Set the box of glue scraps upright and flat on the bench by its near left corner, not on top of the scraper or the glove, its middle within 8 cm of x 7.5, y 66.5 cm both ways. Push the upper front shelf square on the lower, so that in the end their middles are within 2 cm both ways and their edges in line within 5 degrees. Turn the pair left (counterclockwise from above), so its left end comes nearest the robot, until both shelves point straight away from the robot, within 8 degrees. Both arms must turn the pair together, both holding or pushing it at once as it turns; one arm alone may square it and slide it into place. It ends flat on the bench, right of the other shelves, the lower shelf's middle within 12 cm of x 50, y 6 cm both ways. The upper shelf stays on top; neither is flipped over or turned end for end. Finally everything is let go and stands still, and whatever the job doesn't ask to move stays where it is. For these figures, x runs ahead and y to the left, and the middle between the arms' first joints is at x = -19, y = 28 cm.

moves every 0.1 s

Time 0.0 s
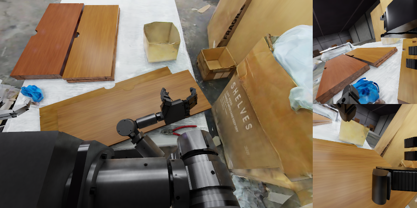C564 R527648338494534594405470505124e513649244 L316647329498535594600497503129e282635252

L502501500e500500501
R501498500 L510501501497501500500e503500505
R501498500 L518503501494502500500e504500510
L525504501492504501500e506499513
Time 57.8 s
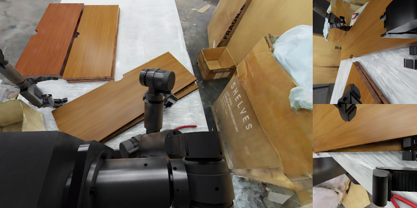C564 R501666334430567475429432520119e494636275 L364663352576523560519582446125e304564310

R502499506500501501500 L504500499500499499500
R502498506e507499508 L505499498
R502498507500500502500e508499507 L505499498
R503499506 L504499499
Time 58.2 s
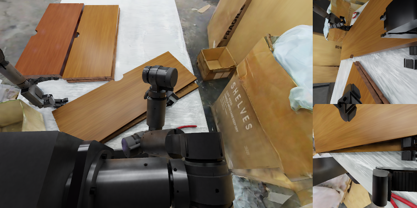C564 R502666335429565474430432521119e496635278 L365663352576522561520582446125e304564310

R503498507 L504500498500499499500
R502499507501501501500 L505500498
R502499507 L505499499
R502499507 L505499498499500500500
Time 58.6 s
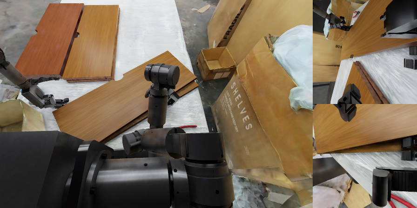C564 R503666337428565474430431521118e497634279 L366663352575522563520582446125e305564310

R502499507 L505499498
R502499507 L505500498500499499500
R502499507 L505500498
R502499507 L505499498
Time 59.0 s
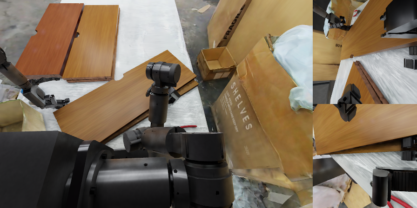C564 R504666339428564474430431521118e498634281 L367663351574522564521582447124e306564310

R501499505 L503499498
R500499505 L503499498499499499500
R501500505 L504500498
R501499505 L504500498
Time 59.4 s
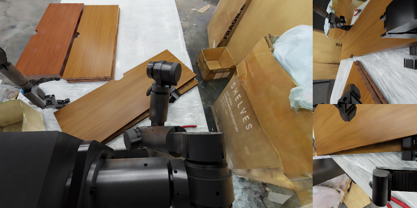C564 R505666340428565474430431521119e498633282 L368663351573523565522582447125e306564310

R501499505 L504499498
R501499505 L504499498
R501499505 L504500498500499500500
R500500505 L504500498
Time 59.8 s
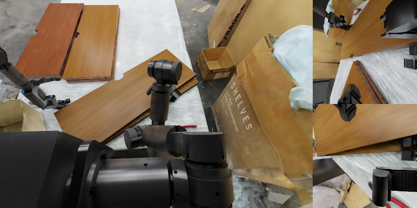C564 R506666341428565474430431521119e498633283 L368663351572523566522582447124e306564311

R500500505 L504499498
R500499504 L503499499
R500499504 L503499498
R501499505 L504499498
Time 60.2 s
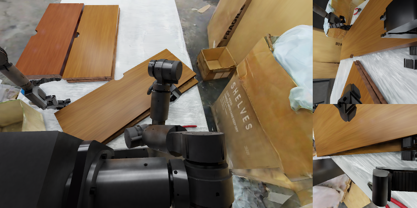C564 R506666342428565474430431521118e499633283 L369663351572523566522582447125e307564311

R500499505 L504500498
R500499504 L503500498500500499500
R501499504 L504499499
R501500505 L504499499
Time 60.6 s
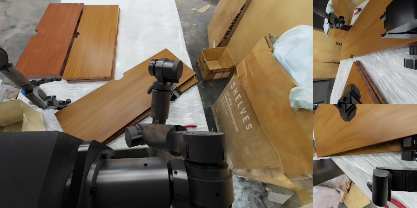C564 R507666343428565474430431521119e499632284 L369663350572523566523582447125e307564311

R500500505 L504499498499500499500
R500499504 L503499498
R499499503 L503500498
R499499502 L503500499
R499499503 L502499499
R499500503 L502499499
R499499502 L503500499
R499499502 L503500499
R499500502 L502499499
R499499503 L502499498
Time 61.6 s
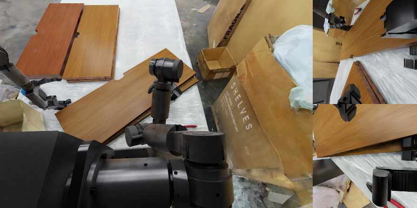C564 R507666343428565474430431521119e499632284 L370663350571523566523581447125e307564311

R502498498 L501499501
R506498493 L499499504
R508498490 L499500504
R508498489 L498500504
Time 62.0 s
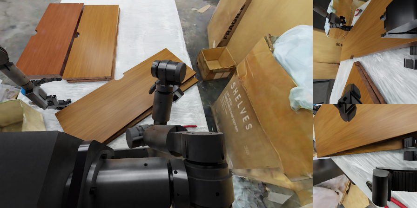C564 R509664341427564476431430520121e500633282 L370663351573523565523581446125e307564311

R505499492 L498500504
R500500491 L497500501
R497501488500501499500 L496500499
R497502486501501498500 L496500498
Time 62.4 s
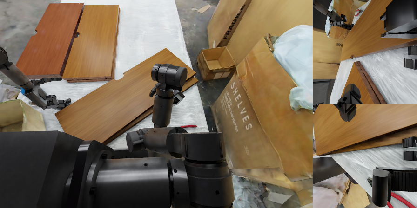C564 R509664337428566477430431520121e500635279 L369663351573522565524581446123e306565311

R496502486501501498500e490505485 L496500498
R496503486501501498500e490504485 L496500499
R496503487 L497500499
R497502487501501498500 L497501498
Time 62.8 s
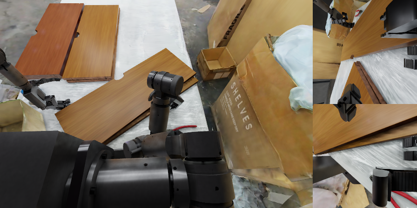C564 R508665331430568479429433519121e497638273 L368663350573522565524581446123e305564310

R493502490501501497500 L496500497500501500500
R490504491501501498500 L495500497
R489504492501501498500 L495500497
R490503492501501497500 L496500497500501500500
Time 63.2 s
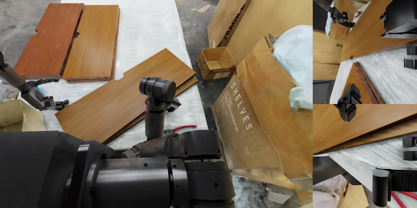C564 R504666327432571481427435519121e495640268 L366663349574522564523581446122e303564309

R489503492501501497500 L496500497
R489504491501501498500 L496501497
R489504491501502498500 L496501497
R491503493 L496500497500501500500
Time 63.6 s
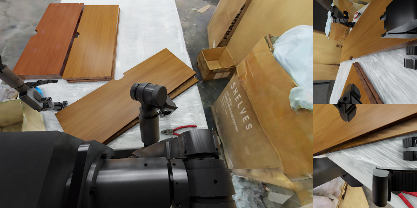C564 R499667324434573484425437519121e494641263 L365663347574522563523580445122e301563309

R491503496501501498500 L497500497
R488504498501501497500 L498501496
R487504497501500497500 L498501495
R489503497 L498500496500501500500
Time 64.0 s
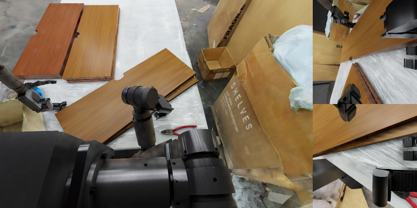C564 R494669323436576486423439519121e492641260 L364663346574522563523581445122e300563308

R494502500 L500500496
R496500504 L502500496
R497500505e494497502 L502500497
R498500505 L502500497
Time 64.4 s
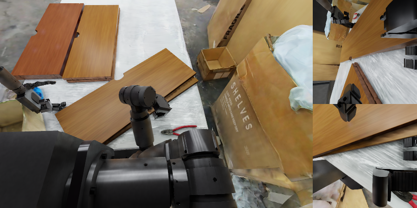C564 R493669324437576486423439519121e491640260 L363663345574522564522581446121e300562308

R499500505 L503500496
R499499506 L503500497
R498499507 L503499498
R498499508 L503499498499499500500
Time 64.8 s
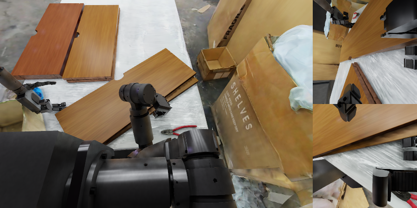C564 R493670325438576484422441521120e490639262 L363664345573523564522581446121e300562308

R498498509 L502499498
R498498509 L502499498
R498499510e505500508 L502499498
R498499510e506500509 L502500499500499499500
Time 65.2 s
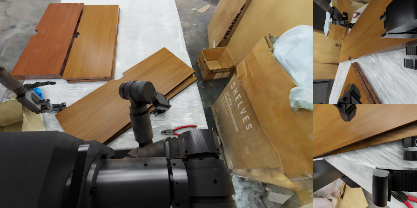C564 R493670327438577483422441520121e490639263 L364663344572523565523581446122e300561308

R500500500500500500500 L500500500500500500500
R500500500500500500500 L500500500500500500500
R498499501 L500500500
R499499497 L499500501
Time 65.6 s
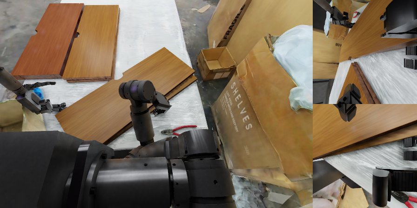C564 R493669327438576484422441520122e491639264 L364663344572523565523581446122e300561308

R500499498
hold
hold
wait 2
R502489497
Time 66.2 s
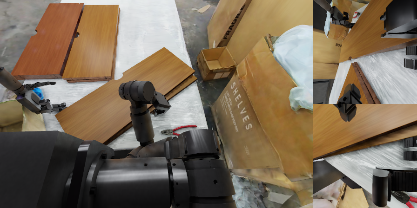C564 R492668326437576484422440520122e491639265 L364663344572523565523581446122e300562308

R505478493
R502466498500493500500
R499458503500486500500e488486520
R498473508501489500500e487488511
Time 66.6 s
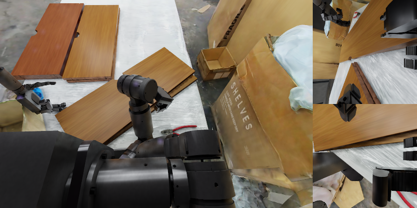C564 R493654326440576477420440509123e489636271 L364663344572523565523581446122e300562308

R498488512503494501500
R499493512502493500500
R499494513502493500500
R499494512502493500500
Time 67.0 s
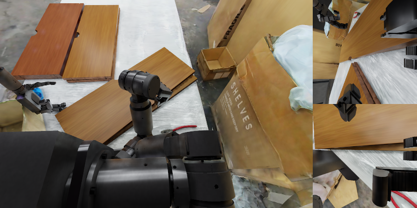C564 R492651332442577473420440499123e488634273 L364663344572523565523581446122e300562308

R499497507501496500500
R498498508501496500500
R498497511502494500500
R498497513503493500500
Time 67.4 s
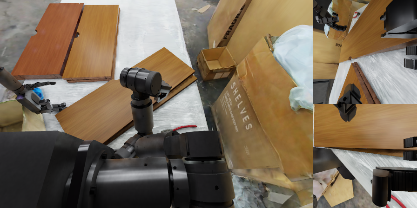C564 R491650336444578471421440492123e488633275 L364663344572523565523581446122e300562308

R498497513502493500500e510500509
R498497513502493500500e512500511
R499498508501495499500
R498499508501495499500
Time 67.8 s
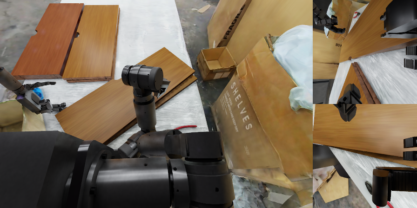C564 R490649340447579468422440483123e491633278 L364663344572523565523581446122e300562308

R497499512502494500500
R497499513502493500500
R498499513502493500500e513500510
R498499513502493500500e516501511
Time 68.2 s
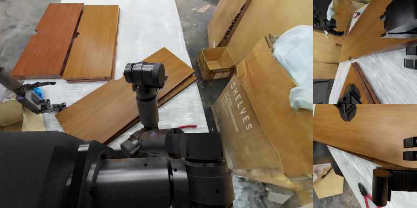C564 R489648346450579465424441473123e494633281 L364663344572523565523581446122e300562308

R499499507501496499500
R498499508501496500500
R497500512501493500500
R497500513502493500500e512500508
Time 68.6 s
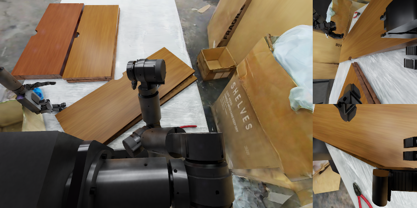C564 R487648350453580463427441466123e496632283 L364663344572523565523581446122e300562308

R497500513502493500500e514501508
R497501513502493499500
R498500508501496500500
R499500508501495500500
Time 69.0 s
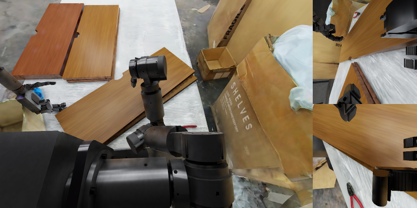C564 R486648355457581461430442458123e500632286 L364663344572523565523581446122e300562308

R497501511502493500500
R496501513502493500500
R497501513502493500500
R497501513502493500500e510499505
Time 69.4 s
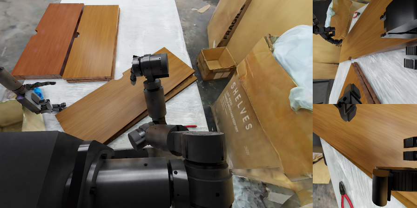C564 R485649360461582459435444449123e502632287 L364663344572523565523581446122e300562308

R498501508501496500500e508500504
R498501508501496499500
R497502511502494499500
R497502513502493500500
